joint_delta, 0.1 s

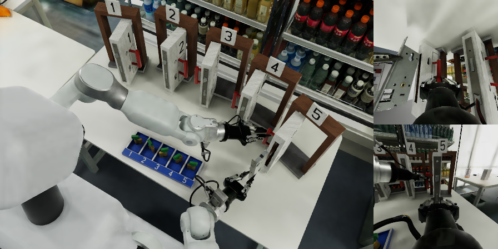R joints -84 42 12 124 45 -5 53, 465 -335 115, 91 -27 -31, -28 -96 1, 20. L joints 159 91 -94 -69 83 11 18, 615 -323 167, 59 -76 -29, 79 61 0, 16. Camera -13 -343 1179, 44 25 -86, 50 -87 0

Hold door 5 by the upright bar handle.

R495495506500504503492480 L500500500500500500500494
